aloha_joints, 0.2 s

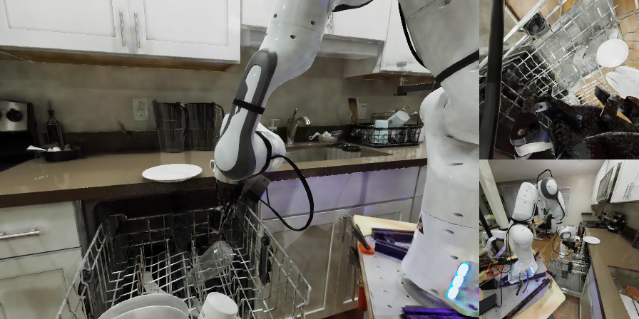R joints 7 25 -6 -141 24 174 -24, 505 -27 -115, 15 1 -99, -6 100 0, 84. Camera 235 527 245, 36 -91 -23, -93 -37 0
[0.116, 0.430, -0.100, -2.456, 0.412, 3.042, -0.421, 1.00]

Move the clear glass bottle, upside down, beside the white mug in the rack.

[0.096, 0.447, -0.082, -2.449, 0.414, 3.053, -0.436, 0.99]
